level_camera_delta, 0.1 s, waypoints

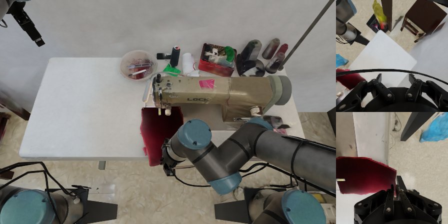R -5 778 165, -26 97 -2, 5 -1 -100, 9. L -426 521 516, 0 100 0, -64 0 77, 87. Camera 853, 1 90 43, 100 -1 0

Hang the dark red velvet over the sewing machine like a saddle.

R499471473501500500491 L500500500500501499501
